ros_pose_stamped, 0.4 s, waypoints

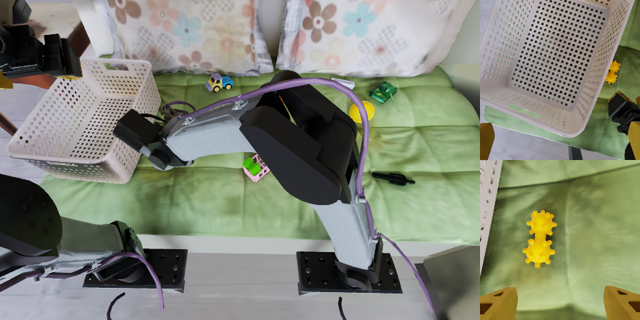R 293 186 64, 66 18 -73, 1 -97 -23, 57. L 247 348 320, 45 14 -88, 27 -96 -2, 92. Camera -83 1 570, 55 1 -83, 2 -100 0
right_pose: {position: {x: 0.2928, y: 0.1863, z: 0.0638}, orientation: {x: -0.929, y: 0.037, z: -0.351, w: 0.109}}
right_gripper: {position: 0.0570}
left_pose: {position: {x: 0.2470, y: 0.3481, z: 0.3195}, orientation: {x: -0.961, y: -0.130, z: -0.241, w: 0.043}}
left_gripper: {position: 0.0925}

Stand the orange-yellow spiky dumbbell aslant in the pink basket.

right_pose: {position: {x: 0.3112, y: 0.2081, z: 0.0521}, orientation: {x: -0.892, y: -0.034, z: -0.439, w: 0.105}}
right_gripper: {position: 0.0579}
left_gripper: {position: 0.0930}
